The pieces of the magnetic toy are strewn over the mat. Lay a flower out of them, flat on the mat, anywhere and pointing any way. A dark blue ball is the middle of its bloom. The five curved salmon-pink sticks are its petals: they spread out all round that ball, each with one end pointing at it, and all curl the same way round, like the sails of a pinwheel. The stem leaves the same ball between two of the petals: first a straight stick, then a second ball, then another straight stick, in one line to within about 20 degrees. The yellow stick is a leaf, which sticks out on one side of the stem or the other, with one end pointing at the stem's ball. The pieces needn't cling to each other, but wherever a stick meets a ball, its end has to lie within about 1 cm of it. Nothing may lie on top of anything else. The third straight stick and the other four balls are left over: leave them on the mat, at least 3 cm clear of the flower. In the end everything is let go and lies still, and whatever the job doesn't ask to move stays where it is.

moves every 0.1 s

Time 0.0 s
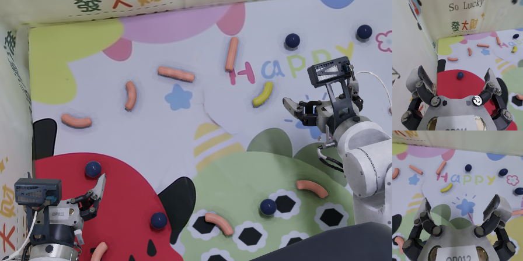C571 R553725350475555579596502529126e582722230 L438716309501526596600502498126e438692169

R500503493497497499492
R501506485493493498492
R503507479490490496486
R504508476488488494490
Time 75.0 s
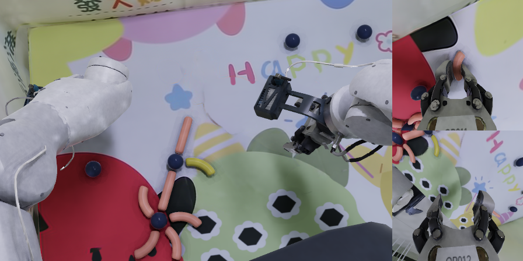C571 R540715324468593515545501589074e585592274 L428760345459591509519499598019e435646288

L499499501500500500490
L500499500500500500490
L499500500500500500490
L499487500
L500474500
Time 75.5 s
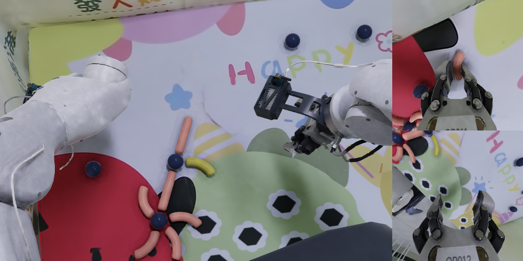C571 R540715324468593515545501589074e585592274 L427757345459591508518499598019e434643288

L505463492500501500490
L511460482500502500490
L510475487
L504491497e502488499
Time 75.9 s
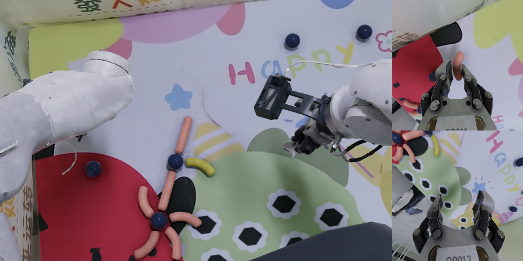C571 R540715324468593515545501589074e585592274 L430745340459591509520499598019e431631286

Le503496500
hold
hold
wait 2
L506500491
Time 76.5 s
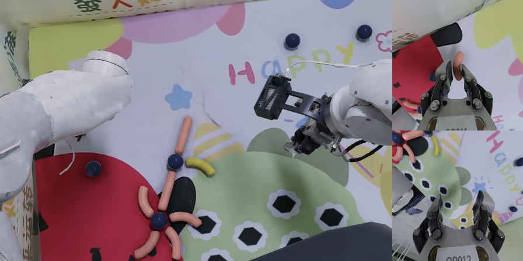C571 R540715324468593515545501589074e585592274 L430745340459591509520499598019e432630286

L510500481
L513500473
L515500471
L516500470
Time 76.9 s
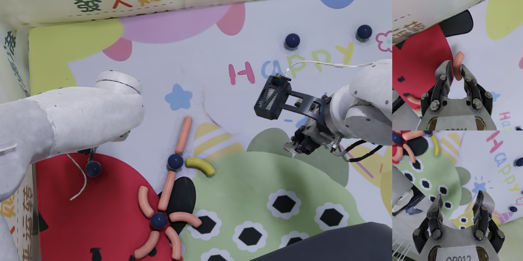C571 R540715324468593515545501589074e585592274 L436745330458591509520499598019e431626285

L516500469
L516499469
L516499469e492499498
L516500470e490502498
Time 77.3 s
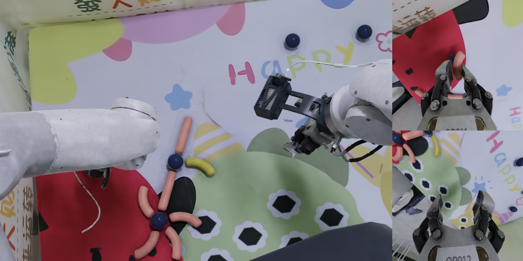C571 R540715324468593515545501589074e585592274 L442745318458590510520499598019e431624285

L518502468
L518501468
L516500469
L517500470e495508500
